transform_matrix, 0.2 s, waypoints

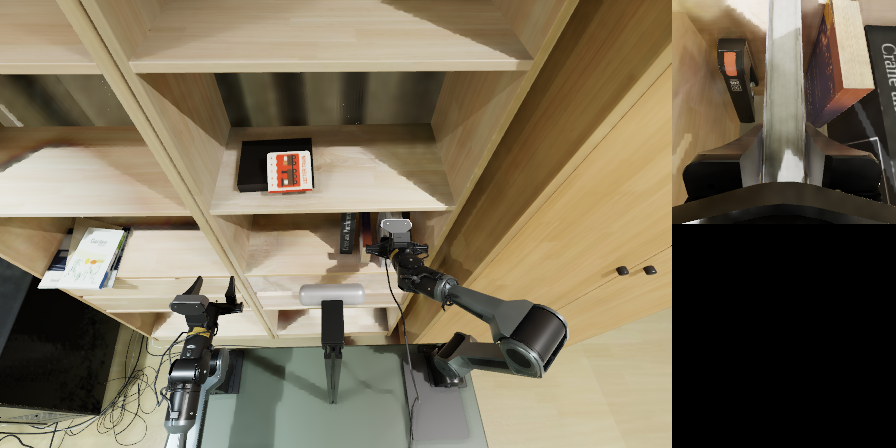R 309 -179 149, 78 -1 -63, 1 100 0, 30. L 184 294 161, 99 -2 -14, 2 100 3, 76. Camera -155 0 917, 56 -2 -83, -3 -100 1
right matrix: -0.626 0.012 0.780 0.309 0.010 1.000 -0.007 -0.179 -0.780 0.003 -0.626 0.149; gripper: 0.030
left matrix: -0.140 0.024 0.990 0.184 0.031 0.999 -0.020 0.294 -0.990 0.028 -0.141 0.161; gripper: 0.076

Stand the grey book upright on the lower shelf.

right matrix: -0.611 -0.032 0.791 0.293 -0.042 0.999 0.007 -0.178 -0.791 -0.029 -0.611 0.172; gripper: 0.016
left matrix: -0.122 0.148 0.981 0.194 0.134 0.982 -0.132 0.271 -0.983 0.116 -0.140 0.180; gripper: 0.065
